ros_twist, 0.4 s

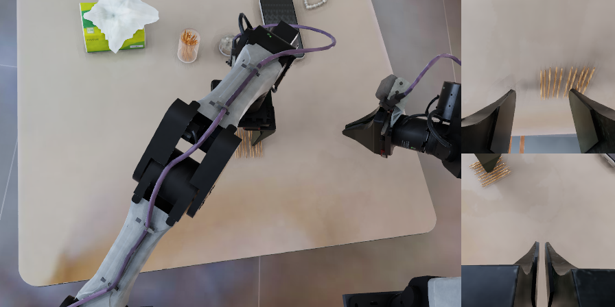R 340 -201 77, 46 75 -48, 85 -53 -1, 7. L 344 11 19, -2 1 -100, -1 -100 -1, 63. Camera 0 203 859, 34 -19 -92, -7 -98 18

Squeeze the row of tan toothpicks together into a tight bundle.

right_twist: {linear: {x: 0.000, y: 0.000, z: 0.000}, angular: {x: 0.00, y: 0.00, z: 0.00}}
right_gripper: {position: 0.006}
left_twist: {linear: {x: 0.000, y: 0.000, z: 0.007}, angular: {x: 0.00, y: 0.00, z: 0.00}}
left_gripper: {position: 0.087}
